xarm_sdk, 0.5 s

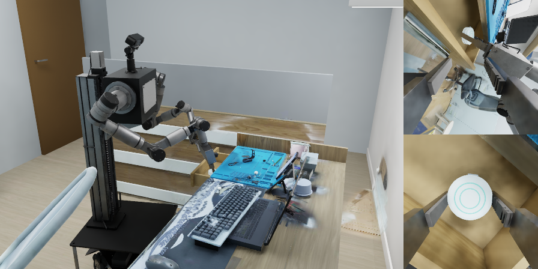R 507 8 -48, 25 13 -96, 42 -91 -1, 52. L 417 138 40, 36 -80 -47, 31 -37 88, 45. Base. Camera 723 -1730 809, -15 93 -34, 99 16 0
right.set_servo_cartesian([507.4, 7.8, -47.8, -179.4, -16.3, 24.4])
right.set_gripper_position(476)
left.set_servo_cartesian([416.8, 137.7, 39.6, 118.2, 6.7, 27.9])
left.set_gripper_position(416)
base.move(0.0, 0.0, 0.0)

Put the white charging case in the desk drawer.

right.set_servo_cartesian([507.4, 7.0, -67.2, -179.4, -16.3, 24.5])
right.set_gripper_position(374)
left.set_servo_cartesian([426.6, 131.9, 59.2, 126.9, 6.5, 25.3])
left.set_gripper_position(422)
